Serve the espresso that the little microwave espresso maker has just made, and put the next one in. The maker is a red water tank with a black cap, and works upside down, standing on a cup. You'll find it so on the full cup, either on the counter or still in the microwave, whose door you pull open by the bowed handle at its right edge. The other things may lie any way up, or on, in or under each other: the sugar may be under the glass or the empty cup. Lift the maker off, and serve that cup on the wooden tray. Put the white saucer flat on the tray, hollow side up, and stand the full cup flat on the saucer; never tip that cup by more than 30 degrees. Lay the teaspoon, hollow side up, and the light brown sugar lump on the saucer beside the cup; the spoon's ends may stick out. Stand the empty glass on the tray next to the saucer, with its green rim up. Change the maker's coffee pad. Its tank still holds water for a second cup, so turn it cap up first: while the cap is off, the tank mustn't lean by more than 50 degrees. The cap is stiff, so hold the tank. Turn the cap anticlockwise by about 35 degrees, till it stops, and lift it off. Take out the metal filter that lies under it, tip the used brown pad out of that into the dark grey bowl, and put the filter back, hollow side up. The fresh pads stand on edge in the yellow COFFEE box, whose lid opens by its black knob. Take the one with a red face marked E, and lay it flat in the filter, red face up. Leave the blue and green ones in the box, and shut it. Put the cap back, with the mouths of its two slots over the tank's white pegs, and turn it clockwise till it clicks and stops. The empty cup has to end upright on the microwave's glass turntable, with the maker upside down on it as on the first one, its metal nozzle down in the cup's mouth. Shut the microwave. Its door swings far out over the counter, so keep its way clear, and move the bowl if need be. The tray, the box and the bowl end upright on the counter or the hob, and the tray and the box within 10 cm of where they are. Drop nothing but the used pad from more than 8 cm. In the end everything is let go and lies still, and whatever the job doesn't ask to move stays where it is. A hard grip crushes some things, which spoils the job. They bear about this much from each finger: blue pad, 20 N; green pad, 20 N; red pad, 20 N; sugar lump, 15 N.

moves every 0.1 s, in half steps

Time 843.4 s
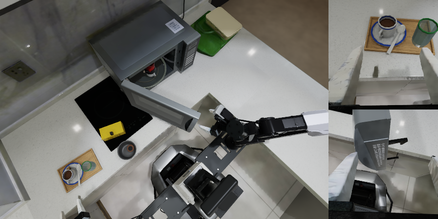C569 R540667308435558549562503578089 L393689217445538574580500560069

R467506465501496496500
R464506465502494494500
R469508486502496494500
R473506503
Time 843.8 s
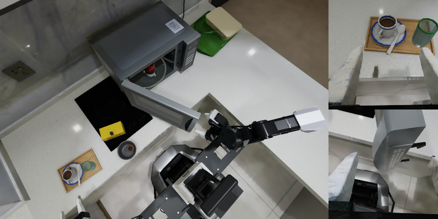C569 R534667303435559548561502580089 L393689217445538574580500560069

R478504510
R484502512
R486504509
R486504509
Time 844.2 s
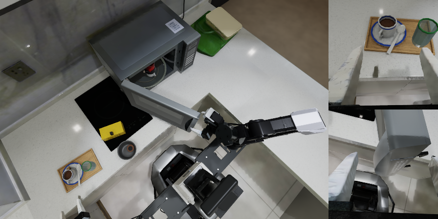C569 R531667305435559548561502579089 L393689217445538574580500560069

R486504509
R486502509
R492502506
R496502502
